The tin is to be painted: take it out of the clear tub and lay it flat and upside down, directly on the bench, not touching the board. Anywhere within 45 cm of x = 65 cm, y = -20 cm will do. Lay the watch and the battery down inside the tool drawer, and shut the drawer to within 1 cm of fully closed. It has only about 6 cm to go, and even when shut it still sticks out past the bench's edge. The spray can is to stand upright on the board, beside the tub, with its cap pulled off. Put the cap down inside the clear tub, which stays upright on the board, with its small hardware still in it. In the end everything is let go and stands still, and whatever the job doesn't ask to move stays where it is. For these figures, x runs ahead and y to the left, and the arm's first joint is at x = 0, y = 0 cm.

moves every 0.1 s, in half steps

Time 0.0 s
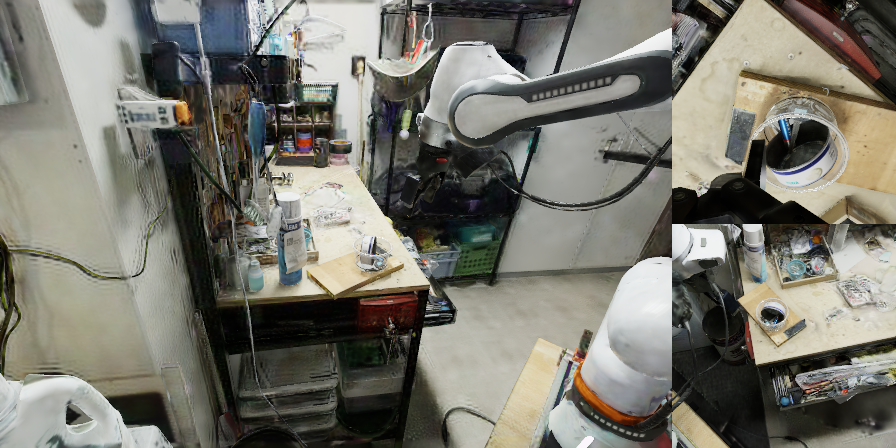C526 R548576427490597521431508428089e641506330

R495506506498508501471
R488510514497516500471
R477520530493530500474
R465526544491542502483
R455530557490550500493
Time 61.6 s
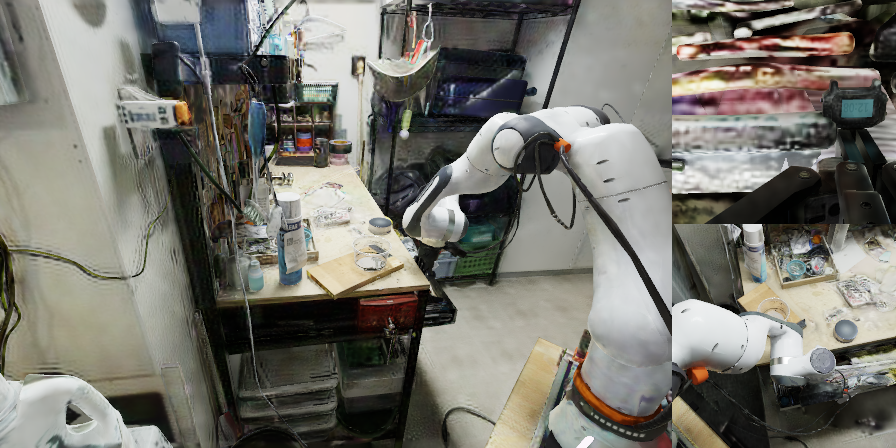C526 R574675485486599497513499401006e599529404

R489536521502500509495
R489528521503500508495
R489522518503498508495
R489522516503498508495
R491520514500500507495
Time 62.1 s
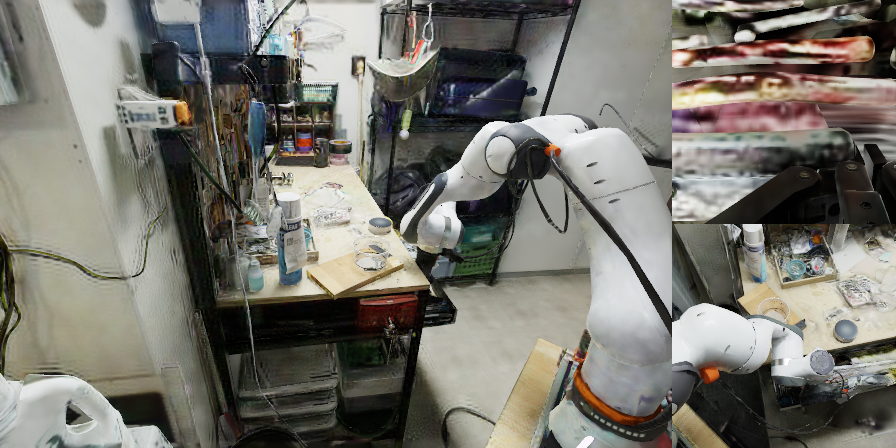C526 R573680485486599497514499401006e598533407

R491520514500500507495
R492520516500500507495
R492516516502500506495
R492514516503500508495
R494514515503500508495
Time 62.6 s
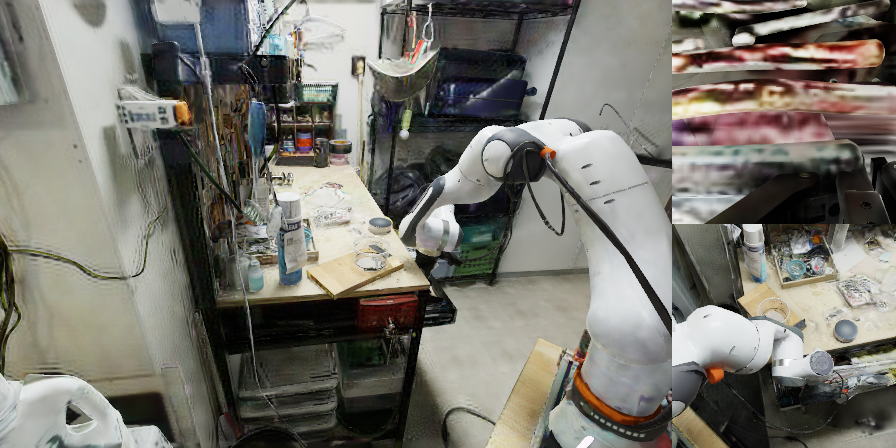C526 R573683485486599497514499401006e598535408

R494510515502500506495
R495506514500500507495
R495502514500500507515
R495502514500500507515
R495502514500500507515
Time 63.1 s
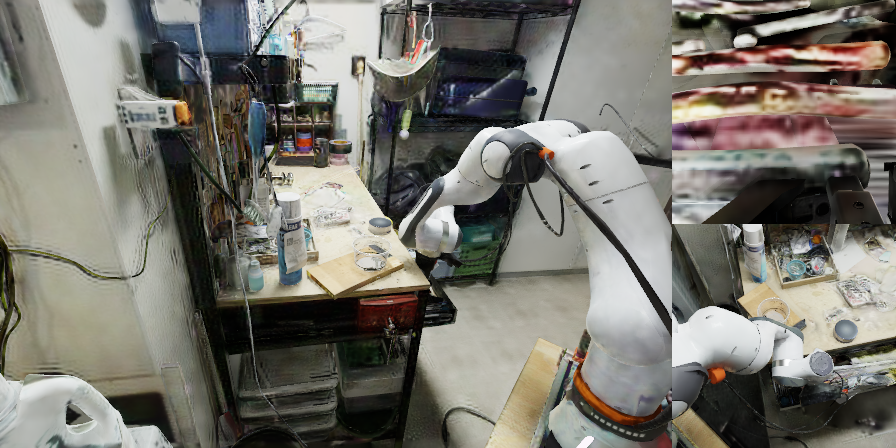C526 R573684486486599497513499401018e598536409

R496502511500500507506
R497502510
R498502507
hold
hold
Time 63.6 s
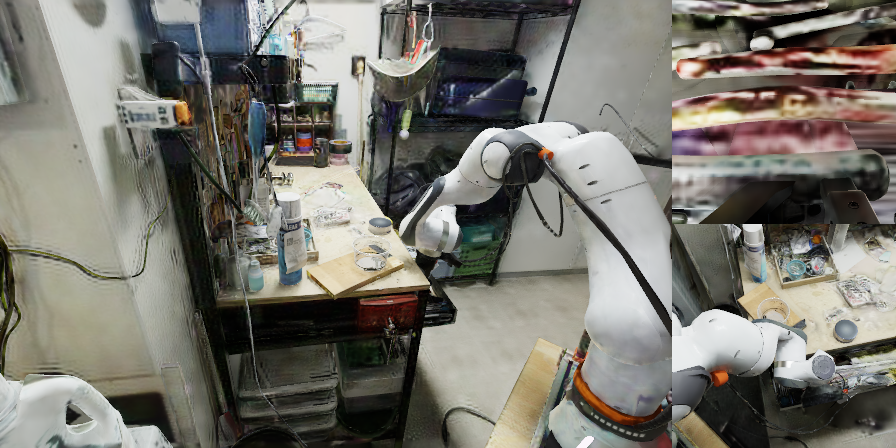C526 R572684488483598498513500401021e598536410

R498500497
R499498496
R499498496
R500498497
R500498497
R500498497
R500498497
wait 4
R507474500
R511452502
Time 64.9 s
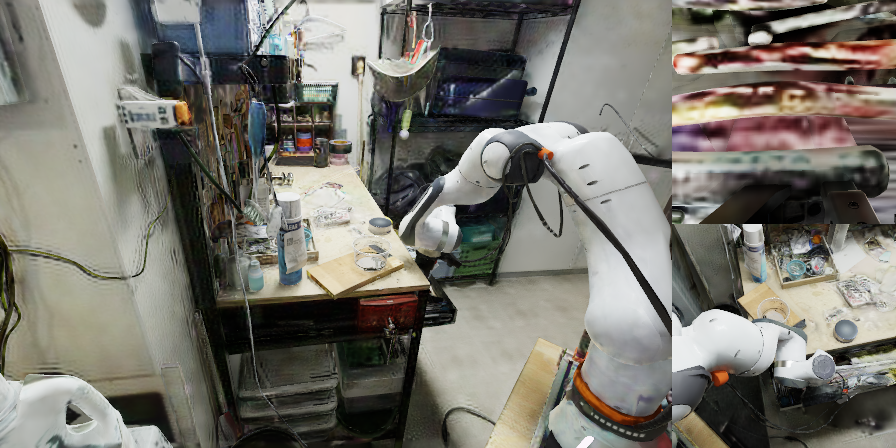C526 R572684487482598497514500401021e599536410

R535422503
R558400504
R586416500
R604442494
R616470490
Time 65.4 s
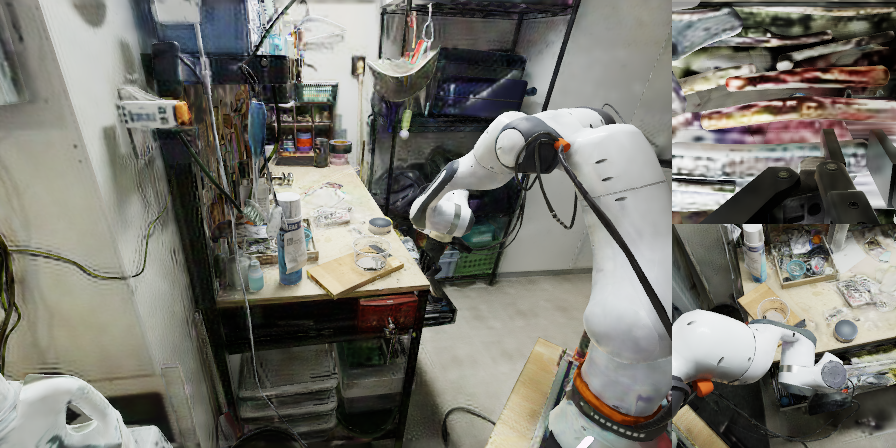C526 R582671491481598498512500401021e604529406

R592490485
R589500488499496496500
R586504490499496496500
R590502492499496496500
R588520493499496496500
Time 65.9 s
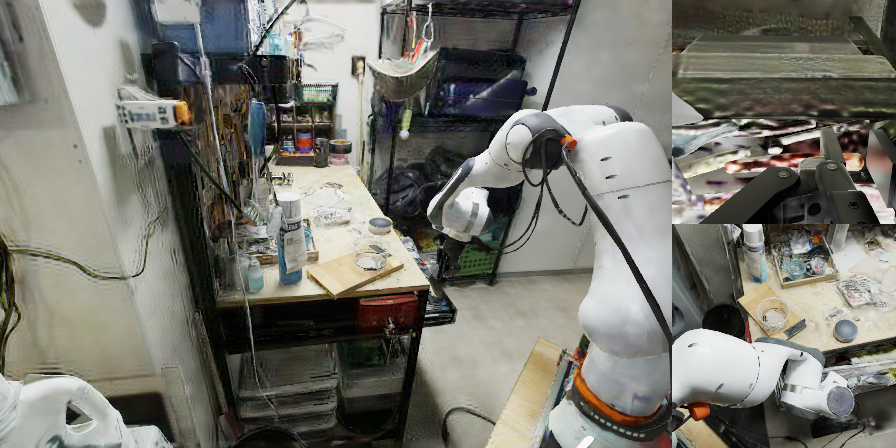C526 R597672492481598498512500401021e610528407

R582536495
R555564493
R531586494
R500586497
R479576506
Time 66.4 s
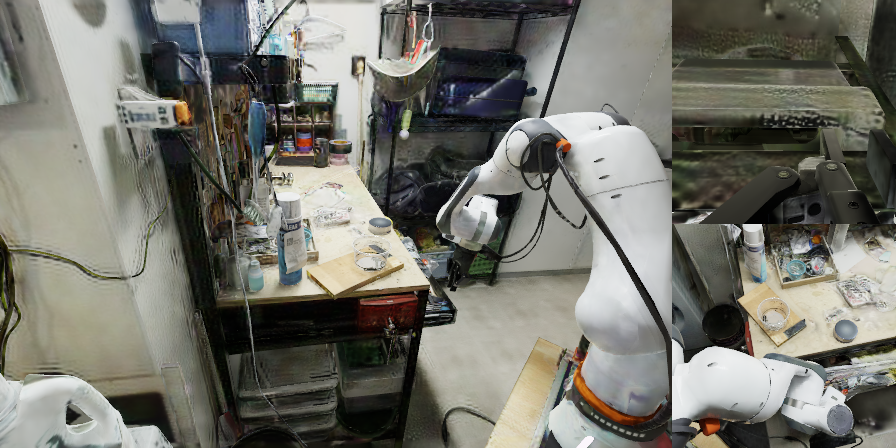C526 R606682489482598495513497401021e612532411

R463550511506500498500
R454528512506500498500
R451512512506502498500
R449506509506502498500
R448506507506504498500
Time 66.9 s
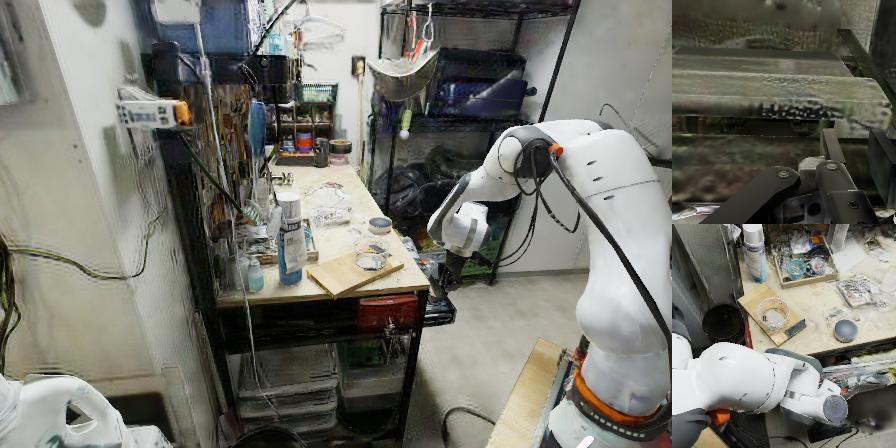C526 R598686488482598495516498401021e610535413

R441506505506504498500
R434506502506504498500
R434506502506504498500
R444506502505506496500
R452506503503506498500
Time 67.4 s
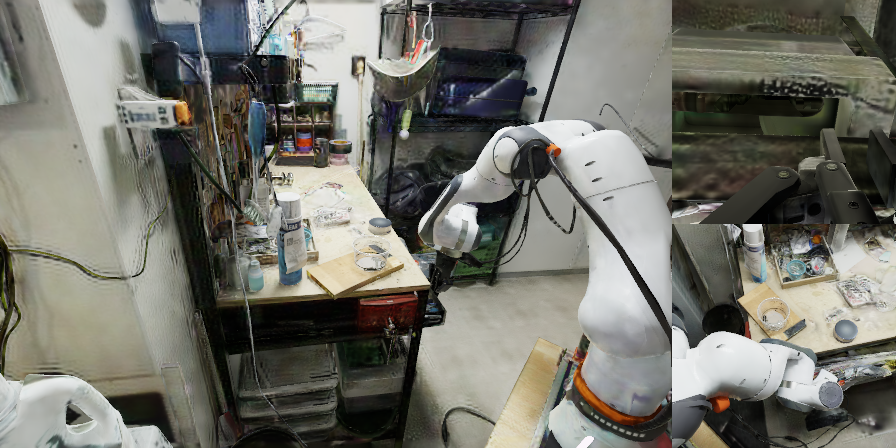C526 R589686487482598495516498401021e606535412

R464506505503506498500
R472506506503506498500
R478508507505504496500
R483508508505504496500
R480508507505504496500
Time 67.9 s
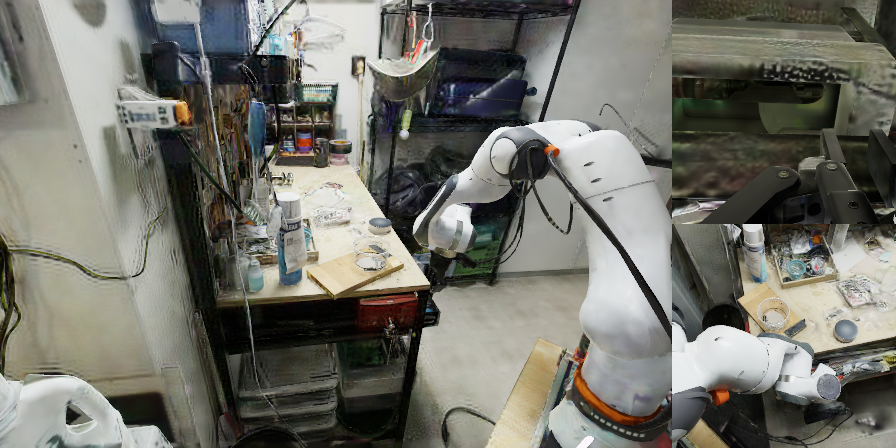C526 R585685487482598495516498401021e604536412

R478508507505504496500
R478508507505504496500
R478508507505504496500
R478508507505504496500
R478508507506504498500
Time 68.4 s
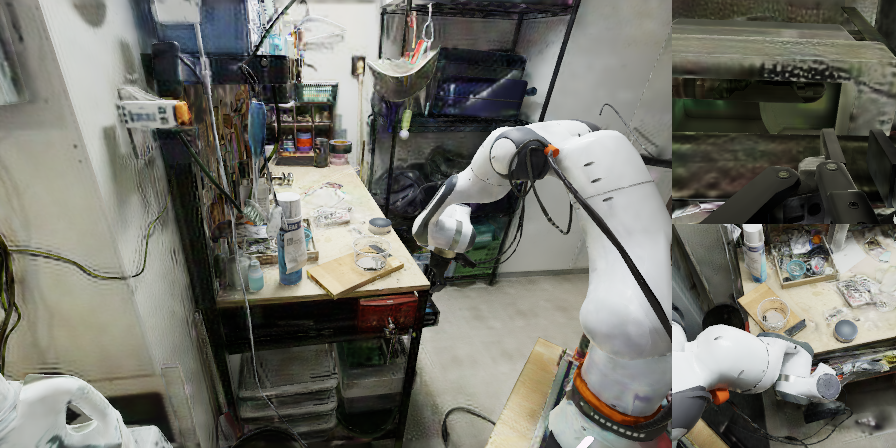C526 R584686487482598495515498401021e604536412

R478508507506504498500
R478508507
R478508504
R478508504
R478508504
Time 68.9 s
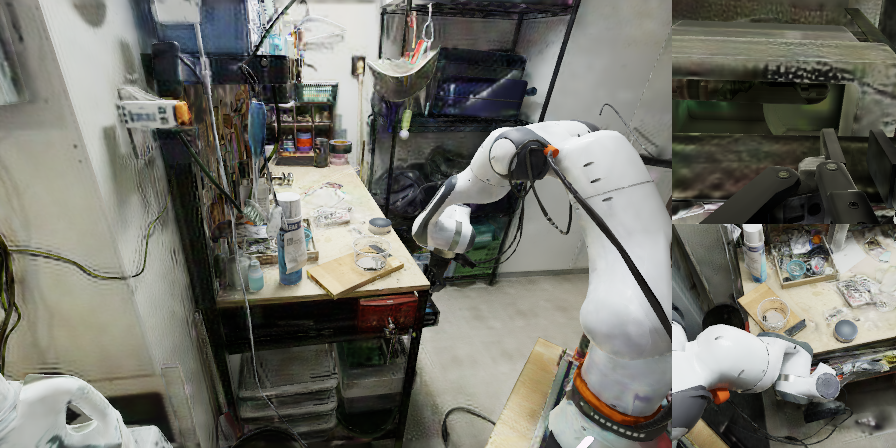C526 R584686488483598497514499401021e604536412

R478506501
R479504499
R480502497
R480502497
R500490500
R520478503
R540442503
R560406502
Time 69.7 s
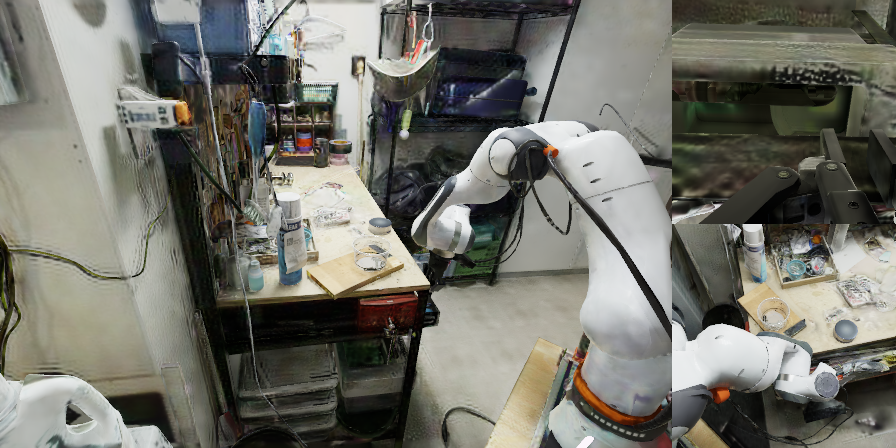C526 R585684489483599499513501401021e604535411

R557364492497500500540
R548336474496498498540
R536368465496498498540
R523364455496498498540
R521364449495498496540
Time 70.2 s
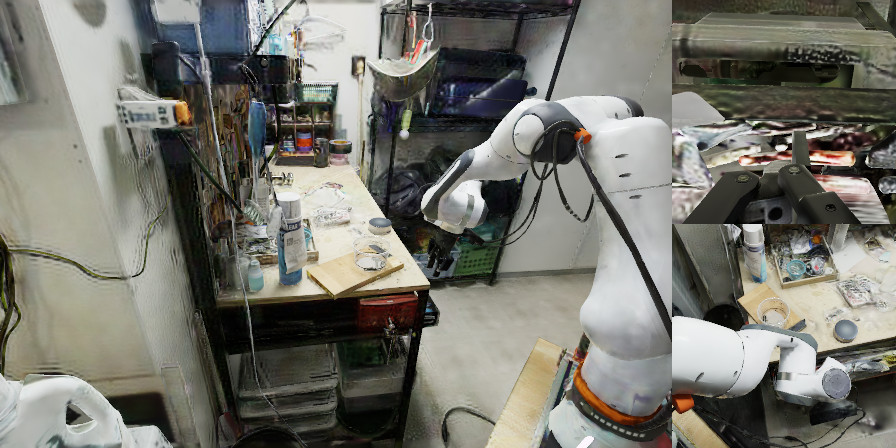C526 R587661491481598500513503401054e609522400

R522352446494500495539
R521336449495500494530
R520330447496500495522
R519330445496500495513
R510342444495500496500
